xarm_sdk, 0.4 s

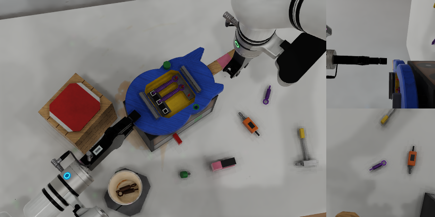R 409 -212 187, 7 -6 -100, -54 84 -9, 18. L 360 17 151, 54 -84 0, 0 0 -100, 18. Camera 109 15 1037, 28 -6 -96, -22 -97 0
right.set_servo_cartesian([408.9, -212.2, 186.6, -175.1, 1.7, -147.0])
right.set_gripper_position(241)
left.set_servo_cartesian([360.0, 17.3, 150.5, -90.2, -0.2, -147.1])
left.set_gripper_position(246)

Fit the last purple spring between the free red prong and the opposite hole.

right.set_servo_cartesian([408.4, -281.0, 114.5, -176.8, 5.7, -186.1])
right.set_gripper_position(236)
left.set_servo_cartesian([359.7, 17.5, 150.5, -90.2, -0.1, -147.1])
left.set_gripper_position(0)
